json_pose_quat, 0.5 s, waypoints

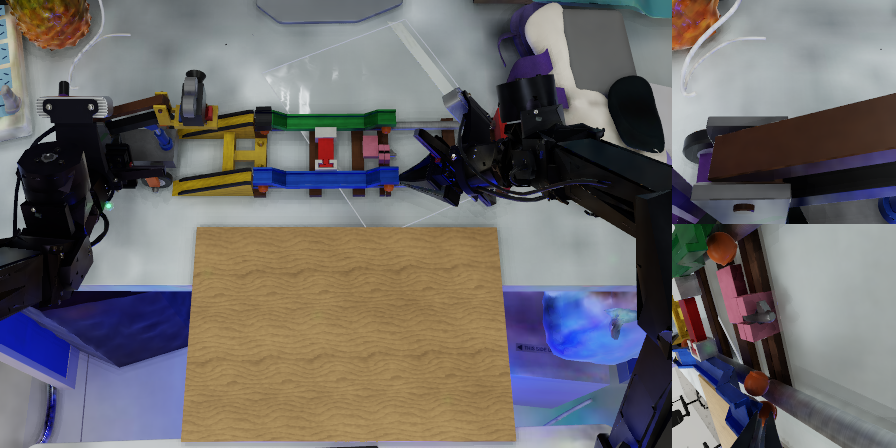R 387 -114 33, 21 73 -65, -19 -62 -76, 0. L 440 260 57, 87 -3 -49, -3 -100 0, 22. Camera -5 -2 855, 37 -2 -93, -4 -100 1
{"right": {"position": [0.387, -0.114, 0.033], "rotation": [0.416, -0.898, 0.132, -0.056], "gripper": 0.000}, "left": {"position": [0.440, 0.260, 0.057], "rotation": [0.011, 0.863, -0.014, 0.505], "gripper": 0.022}}

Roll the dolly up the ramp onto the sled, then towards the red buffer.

{"right": {"position": [0.387, -0.111, 0.033]}, "left": {"position": [0.439, 0.260, 0.050], "rotation": [0.011, 0.864, -0.014, 0.502], "gripper": 0.000}}
